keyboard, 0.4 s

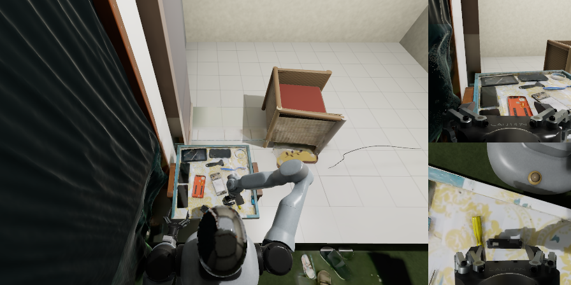R 128 1359 456, -2 100 0, -95 -2 -30, 75. L -183 1214 372, 12 28 95, 99 -1 -13, 101. Camera 1390, 1 82 57, 100 -1 0

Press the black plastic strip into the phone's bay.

R> a1 f8 s1
